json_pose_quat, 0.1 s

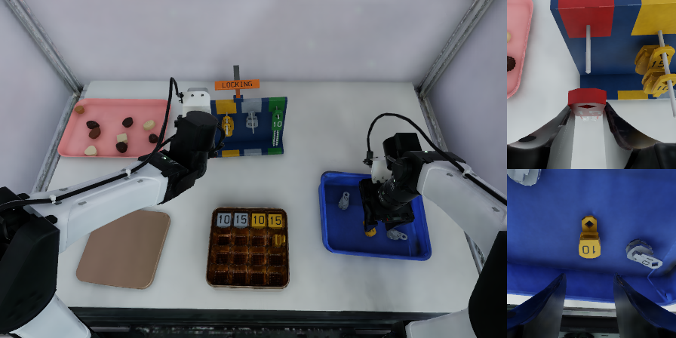R 264 -313 62, 9 1 -100, 9 -100 0, 41. L 457 112 140, 89 8 -45, 6 -100 -5, 26. Camera 27 -23 737, 49 1 -87, 1 -100 0
{"right": {"position": [0.264, -0.313, 0.062], "rotation": [0.002, -0.998, -0.045, -0.047], "gripper": 0.041}, "left": {"position": [0.457, 0.112, 0.140], "rotation": [0.038, -0.852, -0.014, -0.521], "gripper": 0.026}}

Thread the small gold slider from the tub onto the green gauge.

{"right": {"rotation": [0.002, -0.998, -0.045, -0.048], "gripper": 0.040}, "left": {"position": [0.466, 0.111, 0.140], "rotation": [0.018, -0.855, -0.026, -0.518], "gripper": 0.000}}
